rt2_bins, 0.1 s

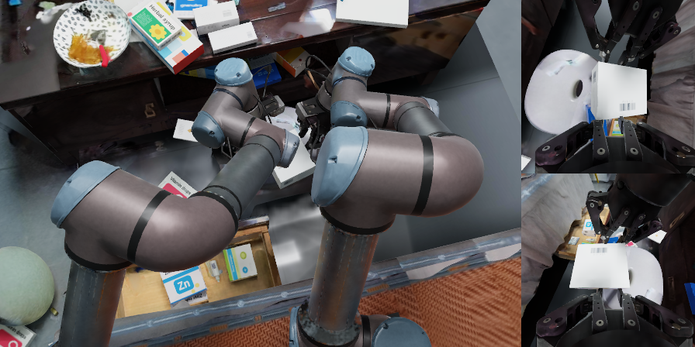R 543 -238 408, -15 35 -92, 97 21 -7, 33. L 521 -119 411, -35 -14 -93, -91 -20 37, 32. Camera 67 2 1695, 31 -8 -95, -24 -97 0

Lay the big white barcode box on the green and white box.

0 124 130 129 128 128 127 160 124 130 129 128 128 127 163
